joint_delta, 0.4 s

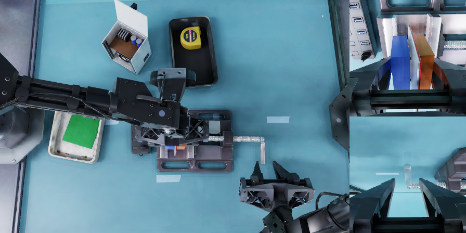R joints 42 22 23 -31 80 -32, -115 -195 56, 69 -2 -72, 1 100 -2, 33. L joints -5 21 1 -1 65 -94, -44 25 91, -1 -1 -100, -2 -100 1, 46. Camera -152 4 806, 22 3 -98, 0 -100 -3

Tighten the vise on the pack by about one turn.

R500500500500500500499 L501424579511397493455
